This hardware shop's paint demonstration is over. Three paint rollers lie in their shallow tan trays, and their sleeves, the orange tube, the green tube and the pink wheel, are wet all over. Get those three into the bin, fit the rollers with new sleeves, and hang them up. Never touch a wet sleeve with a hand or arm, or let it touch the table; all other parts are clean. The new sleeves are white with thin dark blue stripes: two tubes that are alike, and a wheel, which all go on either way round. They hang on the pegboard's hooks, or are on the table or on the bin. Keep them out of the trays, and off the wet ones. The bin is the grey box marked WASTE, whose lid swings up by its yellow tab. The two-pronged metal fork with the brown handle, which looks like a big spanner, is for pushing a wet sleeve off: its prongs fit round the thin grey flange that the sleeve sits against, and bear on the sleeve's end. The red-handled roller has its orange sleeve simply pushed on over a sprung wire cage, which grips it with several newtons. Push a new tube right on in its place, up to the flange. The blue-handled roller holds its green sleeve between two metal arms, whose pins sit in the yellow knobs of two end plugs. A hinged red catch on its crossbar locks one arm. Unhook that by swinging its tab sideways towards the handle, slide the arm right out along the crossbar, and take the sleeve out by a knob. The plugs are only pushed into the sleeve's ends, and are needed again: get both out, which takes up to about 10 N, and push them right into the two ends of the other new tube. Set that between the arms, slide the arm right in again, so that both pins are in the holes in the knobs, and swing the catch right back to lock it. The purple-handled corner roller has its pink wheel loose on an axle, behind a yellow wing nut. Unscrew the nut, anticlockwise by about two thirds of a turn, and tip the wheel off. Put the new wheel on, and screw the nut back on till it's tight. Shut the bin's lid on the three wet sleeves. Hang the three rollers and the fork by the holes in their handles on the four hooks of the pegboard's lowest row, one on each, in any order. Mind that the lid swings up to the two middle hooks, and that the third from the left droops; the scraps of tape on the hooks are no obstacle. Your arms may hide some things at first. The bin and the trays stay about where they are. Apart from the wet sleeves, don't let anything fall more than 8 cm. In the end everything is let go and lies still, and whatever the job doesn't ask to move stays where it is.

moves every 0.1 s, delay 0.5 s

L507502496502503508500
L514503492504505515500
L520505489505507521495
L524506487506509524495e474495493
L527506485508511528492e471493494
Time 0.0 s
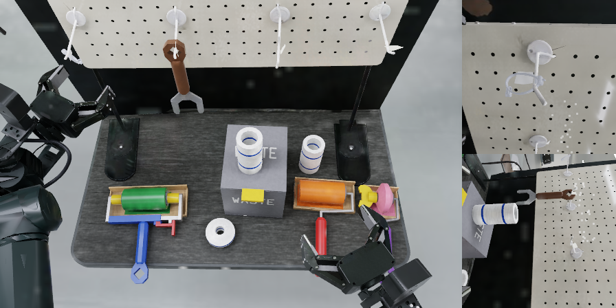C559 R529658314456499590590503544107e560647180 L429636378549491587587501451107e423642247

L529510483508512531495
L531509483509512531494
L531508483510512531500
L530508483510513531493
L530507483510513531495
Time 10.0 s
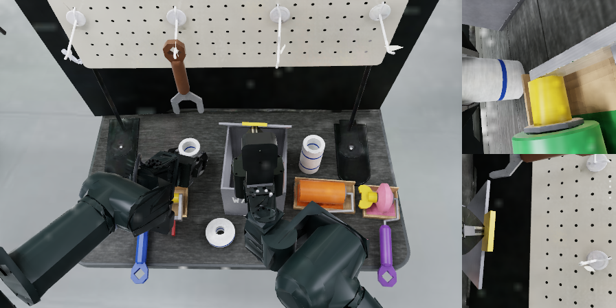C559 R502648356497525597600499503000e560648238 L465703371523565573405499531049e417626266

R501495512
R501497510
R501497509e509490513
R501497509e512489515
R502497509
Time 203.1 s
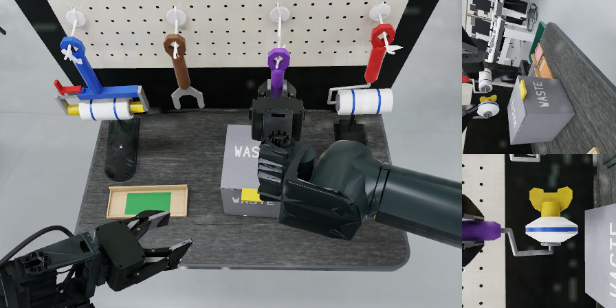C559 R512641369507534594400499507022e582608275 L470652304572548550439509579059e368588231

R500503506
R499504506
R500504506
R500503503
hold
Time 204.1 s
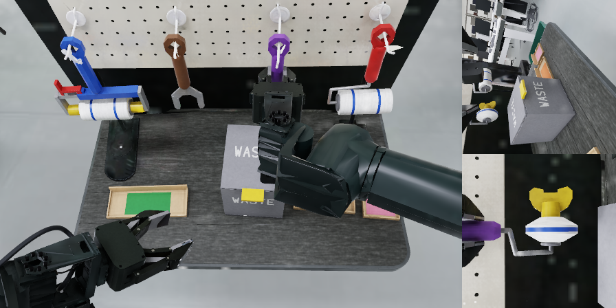C559 R513641377507534594400499508022e579607277 L470652304572548550439509579059e368588231

R499502499499500500508
R499502499
hold
hold
hold
R499496489
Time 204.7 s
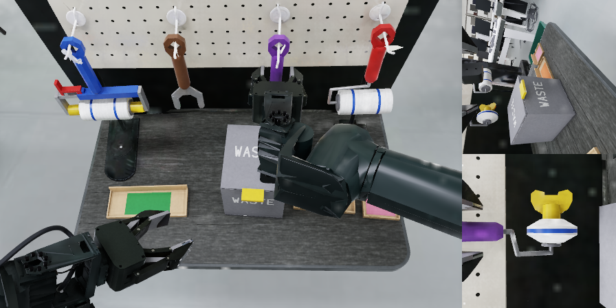C559 R513641377507534594400499508048e579607277 L470652304572548550439509579059e368588231

R498492477
R497489466
R497488461
R502492461
R507496464
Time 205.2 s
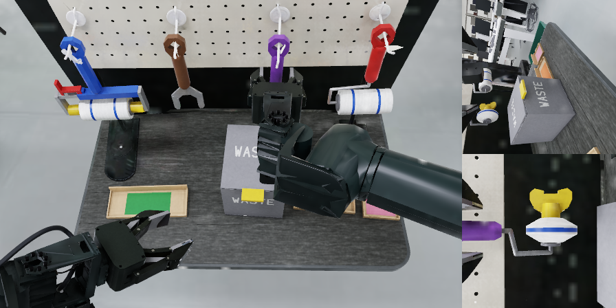C559 R513640375508535593400500508049e580607276 L470652304572548550439509579059e368588231

R510500469
R509500472
R508501476
R507501480
R504501488
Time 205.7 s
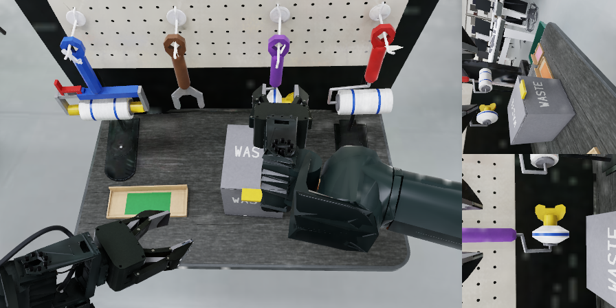C559 R515635356508535594400499508049e589607272 L470652304572548550439509579059e368588231

R501501495e502505496
Re500505497
hold
hold
hold
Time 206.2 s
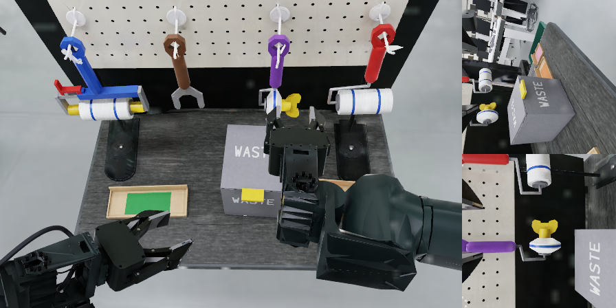C559 R518635348507535594400499508049e595608268 L470652304572548550439509579059e368588231

hold
hold
hold
hold
hold
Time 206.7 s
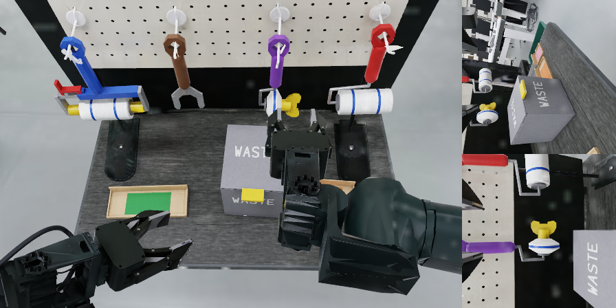C559 R519635347507535593400499508049e595609267 L470652304572548550439509579059e368588231

hold
hold
hold
hold
hold
